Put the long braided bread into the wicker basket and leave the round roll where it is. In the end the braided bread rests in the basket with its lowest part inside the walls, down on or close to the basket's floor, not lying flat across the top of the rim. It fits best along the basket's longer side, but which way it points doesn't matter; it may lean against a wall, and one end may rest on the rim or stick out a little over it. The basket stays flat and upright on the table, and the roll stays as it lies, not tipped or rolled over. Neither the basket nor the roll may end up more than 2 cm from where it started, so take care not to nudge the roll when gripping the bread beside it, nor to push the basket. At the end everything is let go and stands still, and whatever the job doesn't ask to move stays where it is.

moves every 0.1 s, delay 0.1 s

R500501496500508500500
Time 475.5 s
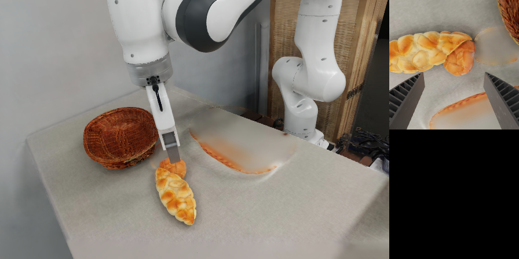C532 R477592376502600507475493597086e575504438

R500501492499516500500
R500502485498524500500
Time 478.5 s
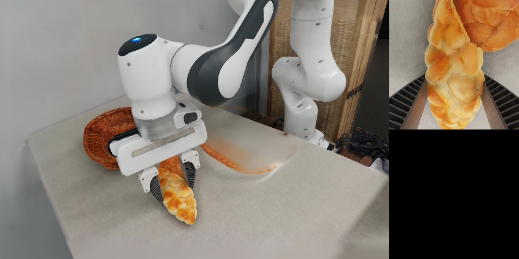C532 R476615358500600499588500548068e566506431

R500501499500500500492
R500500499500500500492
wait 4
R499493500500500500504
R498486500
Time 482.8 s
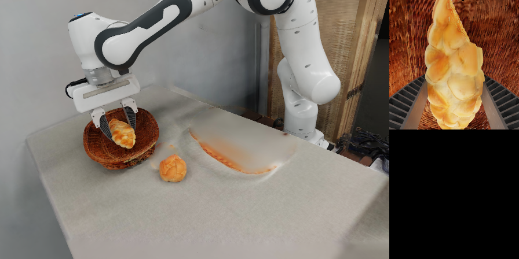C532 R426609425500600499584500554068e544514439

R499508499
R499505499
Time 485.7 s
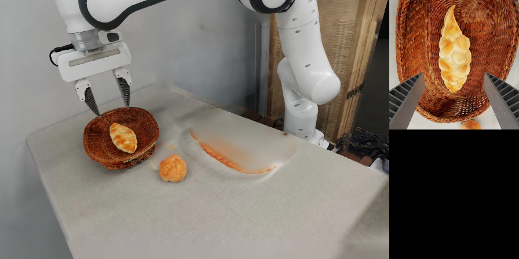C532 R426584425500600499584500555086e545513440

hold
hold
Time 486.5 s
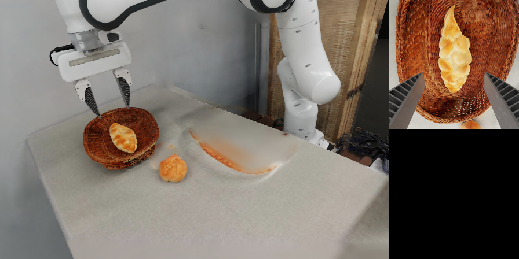C532 R426584425500600499584500555086e546513440

hold
hold
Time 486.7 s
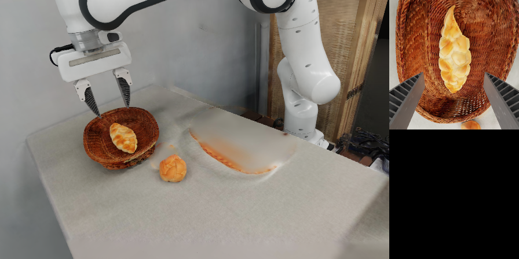C532 R426584425500600499584500555086e546513440

done
